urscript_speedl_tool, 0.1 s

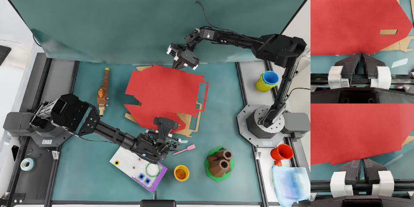R 82 814 557, -47 84 -27, -86 -37 35, 0. L 35 892 266, 18 75 64, 96 1 -28, 0. Camera 906, -1 91 42, 100 1 0

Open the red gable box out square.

speedl(in_tool([-0.002, 0.002, -0.007, 0.00, 0.00, 0.00]), a=5) # right
rq_move(255) # right
speedl(in_tool([0.035, -0.001, 0.024, 0.02, -0.01, -0.02]), a=5) # left
rq_move(255) # left
